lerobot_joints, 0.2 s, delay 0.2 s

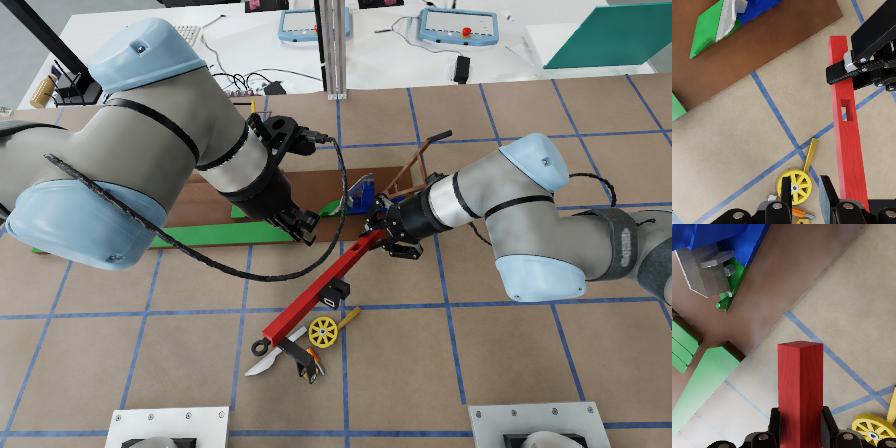R joints 92 -87 127 -132 -53 50, 424 -62 158, 0 61 -79, -73 -54 -42, 30. L joints -104 -89 -106 -78 73 17, 398 58 255, -13 -29 -95, -49 -81 31, 23. Camera 219 -14 696, 41 3 -91, -2 -100 -5
{"right_j1.pos": 91.8, "right_j2.pos": -87.4, "right_j3.pos": 126.6, "right_j4.pos": -132.5, "right_j5.pos": -52.8, "right_j6.pos": 50.1, "right_grip.pos": 34, "left_j1.pos": -104.0, "left_j2.pos": -89.0, "left_j3.pos": -105.7, "left_j4.pos": -78.2, "left_j5.pos": 72.8, "left_j6.pos": 17.0, "left_grip.pos": 26}

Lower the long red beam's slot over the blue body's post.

{"right_j1.pos": 91.7, "right_j2.pos": -87.4, "right_j3.pos": 126.6, "right_j4.pos": -132.5, "right_j5.pos": -52.8, "right_j6.pos": 50.1, "right_grip.pos": 0, "left_j1.pos": -112.3, "left_j2.pos": -96.1, "left_j3.pos": -103.5, "left_j4.pos": -70.6, "left_j5.pos": 72.5, "left_j6.pos": 8.4, "left_grip.pos": 26}
